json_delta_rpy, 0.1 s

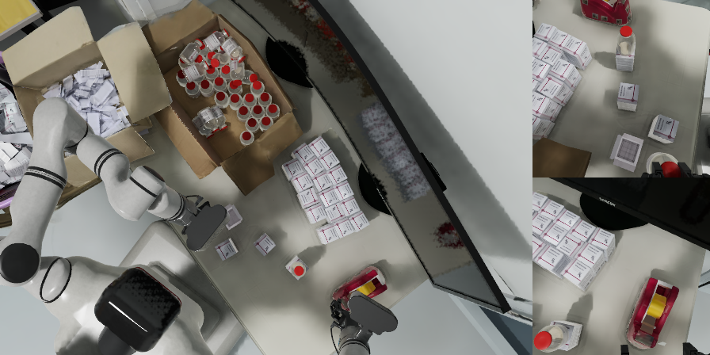R 263 -358 193, 25 2 -97, 9 -100 0, 62. L 226 19 205, -1 -31 -95, -100 3 0, 21. Camera 307 -82 1396, 7 5 -100, 60 -80 0

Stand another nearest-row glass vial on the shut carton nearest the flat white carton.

{"right": {"grip": 1.00}, "left": {"position": {"x": -6.8, "y": -3.5, "z": -1.9}, "rotation": {"roll": 0.1, "pitch": 0.0, "yaw": -0.7}, "grip": 0.17}}
